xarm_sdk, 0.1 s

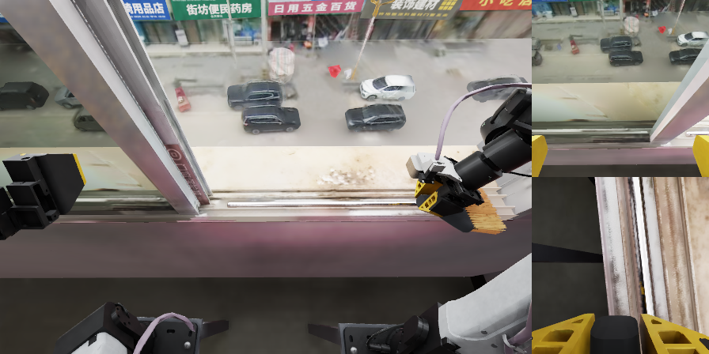R 269 -319 54, -17 44 -88, 97 -8 -23, 27. L 187 276 316, 83 2 -56, 2 -100 0, 94. Camera 47 5 548, 48 2 -88, 2 -100 -1
right.set_servo_cartesian([269.0, -318.9, 54.2, -165.3, -24.5, 79.0])
right.set_gripper_position(248)
left.set_servo_cartesian([186.6, 276.5, 316.5, 179.9, -55.7, 1.3])
left.set_gripper_position(850)

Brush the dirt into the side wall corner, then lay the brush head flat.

right.set_servo_cartesian([266.2, -319.0, 56.3, -166.0, -24.4, 79.4])
right.set_gripper_position(0)
left.set_servo_cartesian([186.7, 276.5, 316.7, 179.9, -55.8, 1.3])
